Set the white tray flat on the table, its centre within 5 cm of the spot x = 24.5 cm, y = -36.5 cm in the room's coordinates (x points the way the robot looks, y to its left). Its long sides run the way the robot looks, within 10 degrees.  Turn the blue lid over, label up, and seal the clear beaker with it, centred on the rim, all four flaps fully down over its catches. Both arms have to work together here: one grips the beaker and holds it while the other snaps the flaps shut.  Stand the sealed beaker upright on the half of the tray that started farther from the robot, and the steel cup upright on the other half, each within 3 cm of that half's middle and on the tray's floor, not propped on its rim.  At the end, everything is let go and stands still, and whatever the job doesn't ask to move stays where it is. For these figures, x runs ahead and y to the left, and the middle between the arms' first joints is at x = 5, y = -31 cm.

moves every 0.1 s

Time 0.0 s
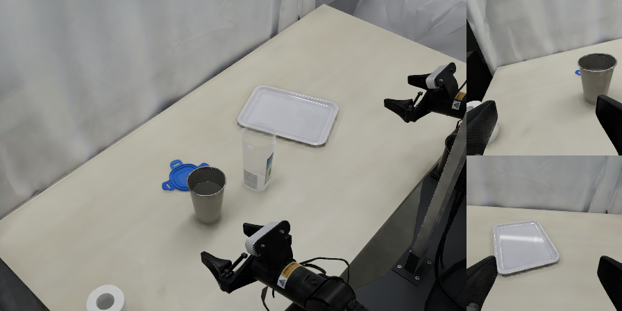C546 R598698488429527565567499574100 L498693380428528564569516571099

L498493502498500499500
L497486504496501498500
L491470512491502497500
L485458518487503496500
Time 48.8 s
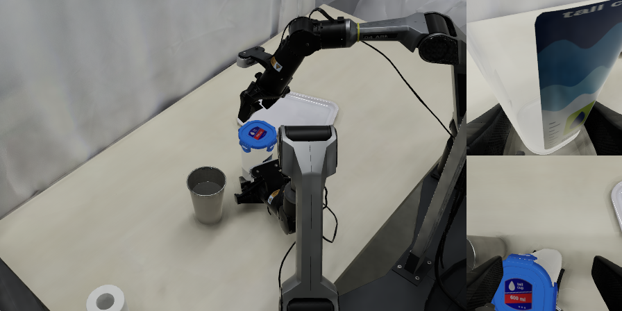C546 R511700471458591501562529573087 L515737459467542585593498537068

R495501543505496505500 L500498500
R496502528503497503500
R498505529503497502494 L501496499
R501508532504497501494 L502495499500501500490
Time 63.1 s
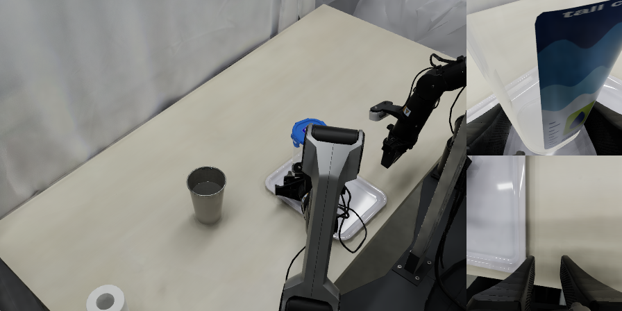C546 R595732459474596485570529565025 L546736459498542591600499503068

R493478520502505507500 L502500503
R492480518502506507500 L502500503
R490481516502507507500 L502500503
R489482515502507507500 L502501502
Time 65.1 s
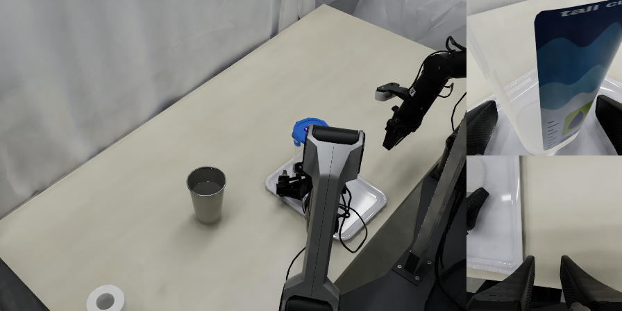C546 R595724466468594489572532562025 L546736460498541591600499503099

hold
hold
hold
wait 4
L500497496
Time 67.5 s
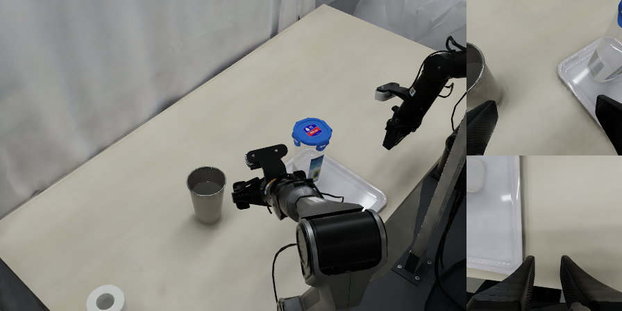C546 R595724466468594489571531563025 L516708427486573567597497523099

L462491503489494502500
L459491507488494501500
L458493506488495499500
L461495504489496497500
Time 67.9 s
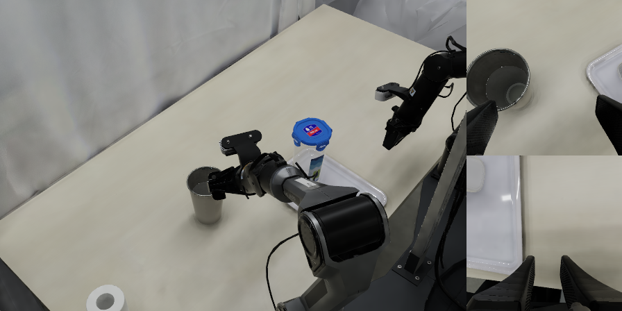C546 R595724466468594489571531563025 L502705428480580556595502531099

L467496504490497497500
L474497504492498496500
L479500505494499496500
L483503506496500497500
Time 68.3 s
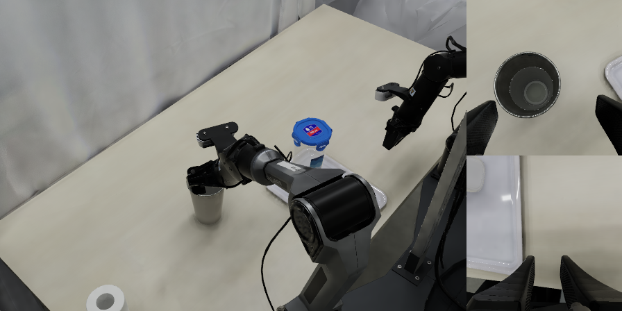C546 R595724466468594489571531563025 L493704429481585549594502533099

L486504506497500497500
L489504506498500497500
L491503506
L492503506499500498500
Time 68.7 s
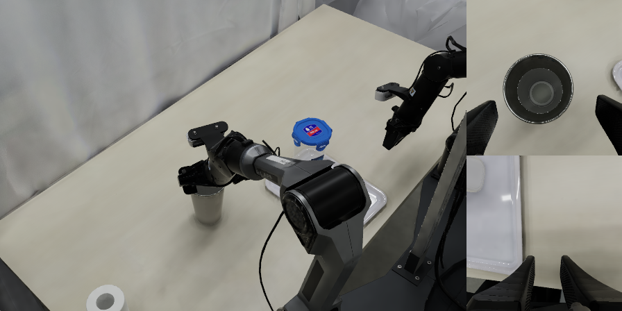C546 R595724466468594489571531563025 L489705430483587546594501534099

L492502506498500498500
L491502506
L493502506
L496502505
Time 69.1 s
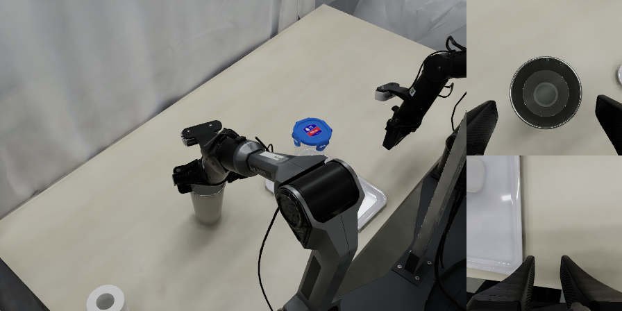C546 R595724466468594489571531563025 L487706430483588545594501534099

L498501504
L499501504
L499500504
L500500505
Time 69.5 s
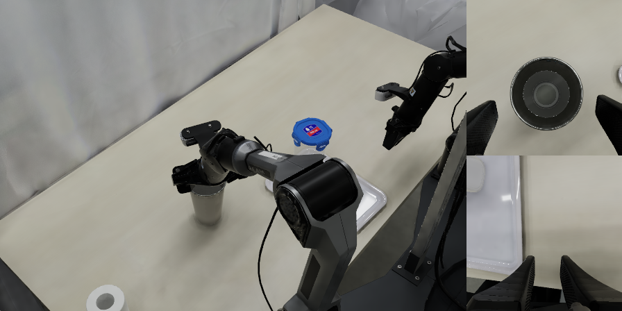C546 R595724466468594489571531563025 L486706431484588545594500534099

L500500504
L500500502
hold
hold
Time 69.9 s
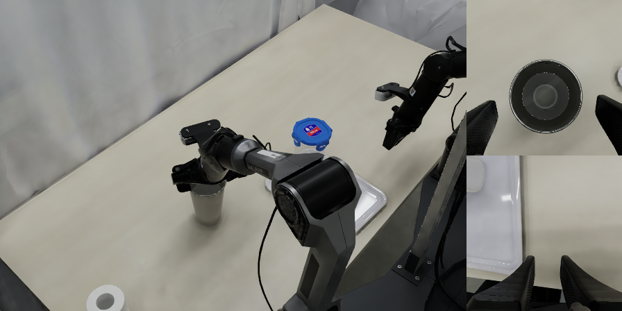C546 R595724466468594489571531563025 L486706432484588545594500534099

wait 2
L499504502
L499509505500499499500
L497516510
L494521514
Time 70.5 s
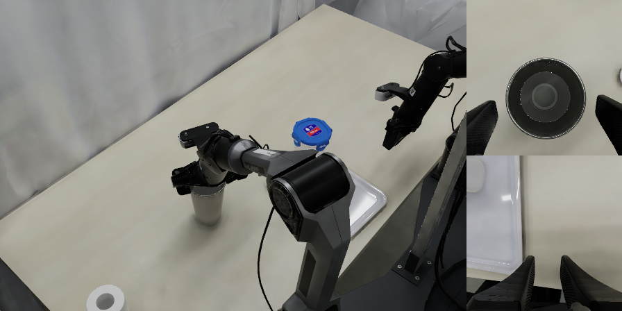C546 R595724466468594489571531563025 L486710433486589543594498535099

L494521515
L495519515
L497512512
L498506508
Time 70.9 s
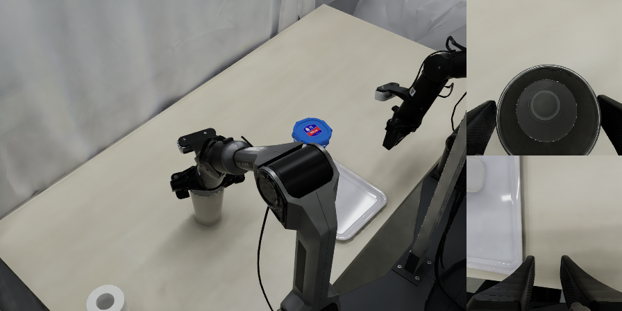C546 R595724466468594489571531563025 L484717436486589543594498535099

L499501506
L499498504
L499498504
L499498503
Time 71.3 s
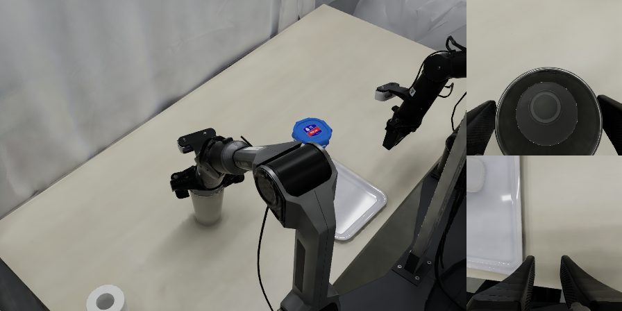C546 R595724466468594489571531563025 L484717437485589544594498535099

L500498503501499501460
L500499502501499501460
L500499501501499500460
L499499500500500500460
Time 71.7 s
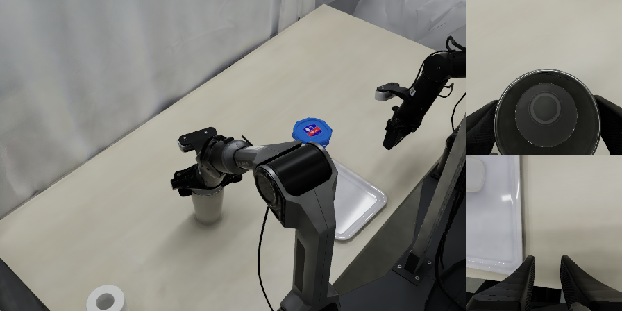C546 R595724466468594489571531563025 L484717437485588544594498535088

L499500499500500500460
L500494499
L501489499
L512482495500501500490
L524474492500502500490
